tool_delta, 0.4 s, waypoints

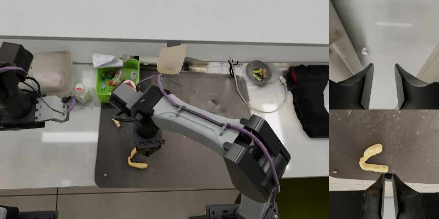R 28 798 195, -1 100 -1, 99 1 11, 13. L -310 731 247, 1 100 0, 8 -1 -100, 35. Camera 853, 9 92 37, 100 -10 0

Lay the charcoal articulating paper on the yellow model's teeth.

R494465496498499486494 L500500500500500500499
